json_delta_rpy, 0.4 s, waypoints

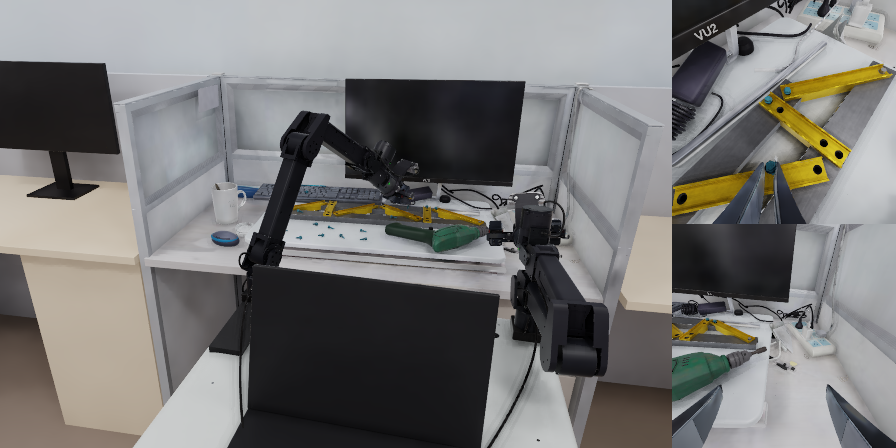R 243 -293 111, 99 2 -11, 3 -99 11, 88. L 482 7 62, 53 -54 -65, -70 -72 2, 9. Camera -964 -97 593, 90 20 -39, 22 -98 1

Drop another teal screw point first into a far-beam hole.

{"right": {"position": {"x": 0.0, "y": 0.0, "z": 0.1}}, "left": {"position": {"x": 20.3, "y": -28.3, "z": 5.1}, "rotation": {"roll": -6.8, "pitch": -8.4, "yaw": -0.5}, "grip": 0.00}}
